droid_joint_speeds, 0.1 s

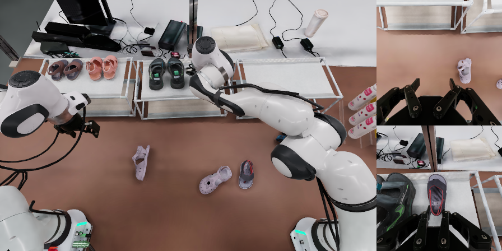R joints 43 54 -9 -55 -8 128 40, 711 -23 201, 44 3 -90, 7 -100 0, 33. L joints -49 -40 32 -155 22 117 -35, 335 438 253, 0 0 -100, 4 -100 0, 83. Camera 6 6 1012, 46 2 -89, 3 -100 0

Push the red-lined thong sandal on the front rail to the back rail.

[0.06, -0.18, -0.02, -0.30, -0.03, 0.10, 0.05, 0.61, 0.00, 0.00, 0.00, 0.00, 0.00, 0.00, 0.00, 0.02]
